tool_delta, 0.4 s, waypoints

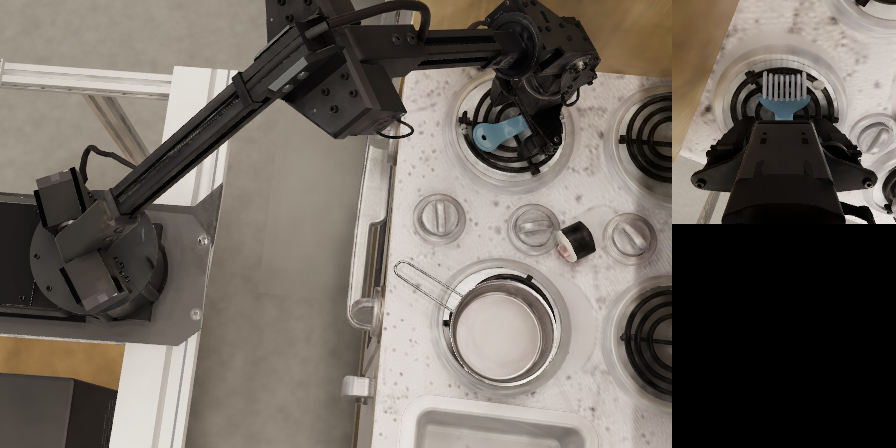R 180 807 317, -6 100 -3, 42 -1 -91, 49. Camera 842, 0 97 25, 100 0 0

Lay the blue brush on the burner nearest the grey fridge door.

R490500453500501500502
